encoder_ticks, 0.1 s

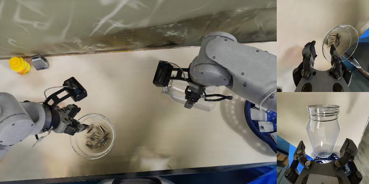R joints 18 -56 -24 -91 0 -18 72, 437 -162 75, 1 0 -100, 96 -27 1, 121. L joints 61 -30 -56 -119 15 -3 -71, 331 186 58, 10 -43 -90, -68 -69 25, 45. Camera 233 3 797, 25 0 -97, 1 -100 0
2258,1416,1772,1013,2049,1844,2862,121,2741,1704,1413,693,2215,2015,1235,45

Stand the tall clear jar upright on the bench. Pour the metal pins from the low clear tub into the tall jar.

2238,1409,1762,1023,2033,1847,2845,121,2742,1696,1421,700,2226,2013,1240,45
